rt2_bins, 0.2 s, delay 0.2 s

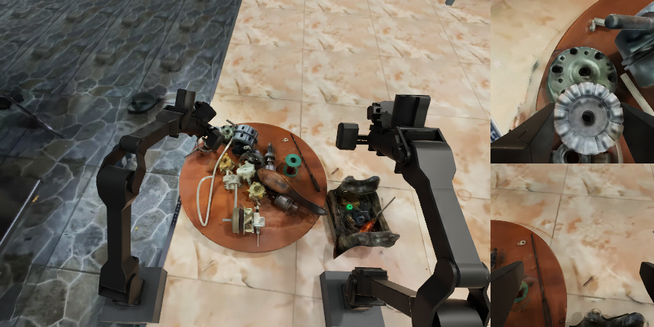R 352 -311 292, 77 1 -63, 0 -100 -2, 85. L 532 115 74, 47 -49 -73, -73 -69 0, 42. Camera -100 -8 823, 55 1 -84, 2 -100 0

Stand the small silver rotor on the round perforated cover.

0 128 128 128 128 128 128 0 134 121 126 128 128 128 143
